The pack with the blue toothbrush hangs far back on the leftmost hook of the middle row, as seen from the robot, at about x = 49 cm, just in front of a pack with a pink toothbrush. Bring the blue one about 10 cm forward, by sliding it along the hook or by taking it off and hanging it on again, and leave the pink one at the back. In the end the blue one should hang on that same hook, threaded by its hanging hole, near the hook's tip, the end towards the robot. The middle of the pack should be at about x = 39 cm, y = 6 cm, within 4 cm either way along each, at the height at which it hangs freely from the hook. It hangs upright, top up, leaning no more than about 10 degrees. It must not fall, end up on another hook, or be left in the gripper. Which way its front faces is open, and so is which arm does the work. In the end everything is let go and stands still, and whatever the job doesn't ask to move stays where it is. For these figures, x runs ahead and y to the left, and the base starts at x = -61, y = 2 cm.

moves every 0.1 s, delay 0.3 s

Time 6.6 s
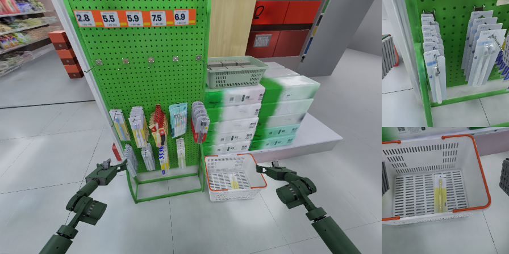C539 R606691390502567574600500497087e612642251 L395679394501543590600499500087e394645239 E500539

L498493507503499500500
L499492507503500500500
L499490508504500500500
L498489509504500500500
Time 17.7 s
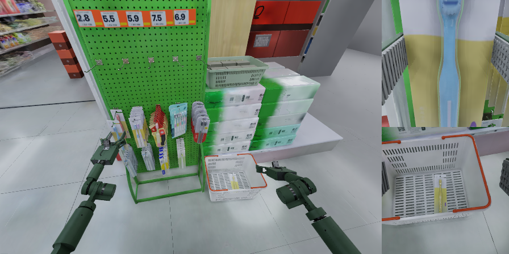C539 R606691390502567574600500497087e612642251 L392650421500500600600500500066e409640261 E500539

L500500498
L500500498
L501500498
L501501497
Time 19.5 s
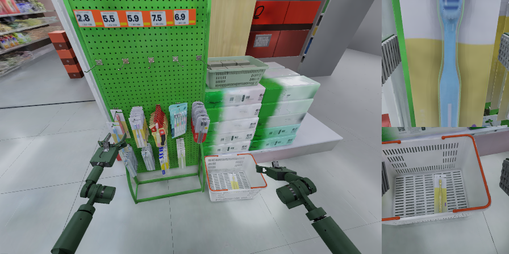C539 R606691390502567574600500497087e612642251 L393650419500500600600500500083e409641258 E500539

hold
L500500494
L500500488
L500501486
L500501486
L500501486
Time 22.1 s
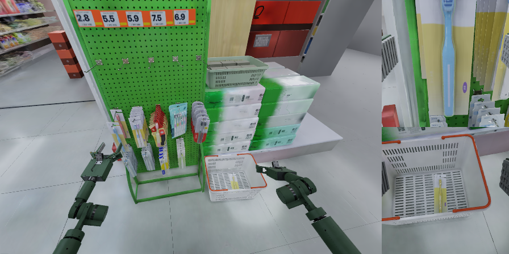C539 R606691390502567574600500497087e612642251 L393651399500500600600500500085e409644238 E500539

L500500498
L500500498
L500500498
L500501497
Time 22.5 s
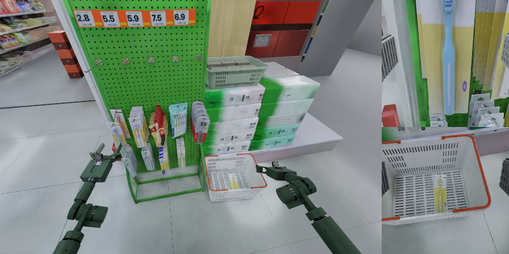C539 R606691390502567574600500497087e612642251 L393650398500500600600500500085e409644237 E500539

L500501497
L500500498
L500500498
hold
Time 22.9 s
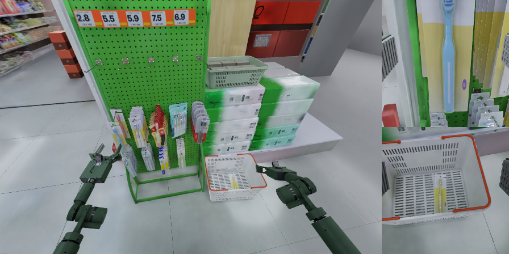C539 R606691390502567574600500497087e612642251 L393651397500500600600500500085e409644236 E500539

hold
hold
hold
hold
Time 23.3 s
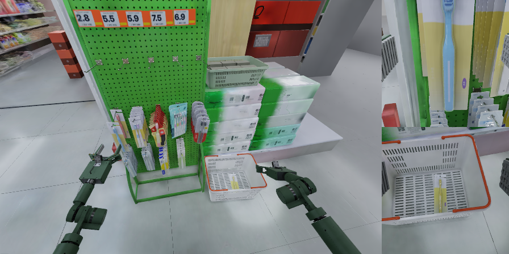C539 R606691390502567574600500497087e612642251 L393651397500500600600500500085e409644236 E500539

hold
hold
hold
hold
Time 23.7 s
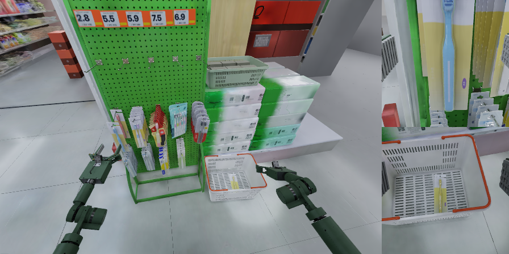C539 R606691390502567574600500497087e612642251 L393651397500500600600500500085e409644236 E500539

hold
hold
hold
hold
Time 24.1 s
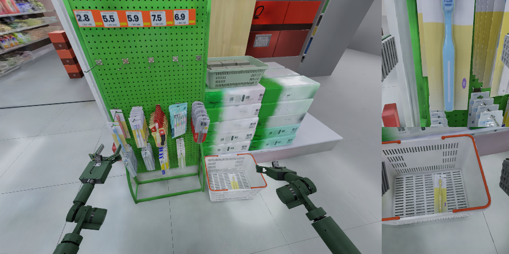C539 R606691390502567574600500497087e612642251 L393651397500500600600500500085e409644236 E500539

hold
hold
hold
hold
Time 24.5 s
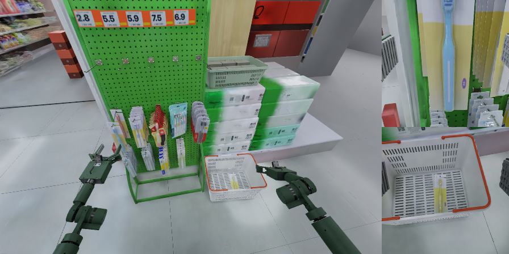C539 R606691390502567574600500497087e612642251 L393651397500500600600500500085e409644236 E500539

done
